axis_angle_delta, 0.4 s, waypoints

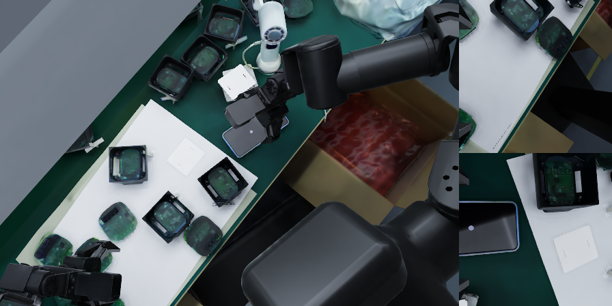R 344 -151 66, 2 36 -93, 100 -6 0, 94. L 239 295 141, -27 -32 -91, -77 64 0, 94. Camera 167 46 1052, 15 -11 -98, -59 -81 0

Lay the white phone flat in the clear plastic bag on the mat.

right position: -0.4 -1.7 -1.0; rotation: -0.37 0.08 0.92 3.2; gripper: 9.4
left position: 0.0 0.0 0.0; rotation: 0.99 -0.16 -0.03 0.1; gripper: 9.4
